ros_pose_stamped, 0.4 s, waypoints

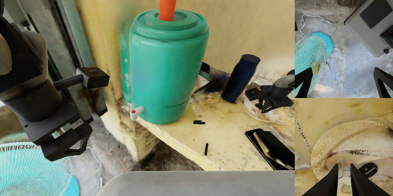R 461 -428 33, 1 0 -100, 100 0 1, 17. L 217 215 250, 8 -1 -100, -70 -72 -5, 89. Base. Camera 64 59 500, 71 0 -71, 0 -100 0
right_pose: {position: {x: 0.4606, y: -0.4280, z: 0.0327}, orientation: {x: 0.708, y: 0.706, z: 0.001, w: 0.004}}
right_gripper: {position: 0.0173}
left_pose: {position: {x: 0.2168, y: 0.2147, z: 0.2496}, orientation: {x: -0.926, y: 0.376, z: -0.037, w: 0.010}}
left_gripper: {position: 0.0893}
base: {forward: 0.0000, left: 0.0000, turn_left: 0.000}

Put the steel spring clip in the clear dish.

right_pose: {position: {x: 0.4589, y: -0.4270, z: 0.0191}, orientation: {x: 0.707, y: 0.707, z: -0.001, w: 0.001}}
right_gripper: {position: 0.0000}
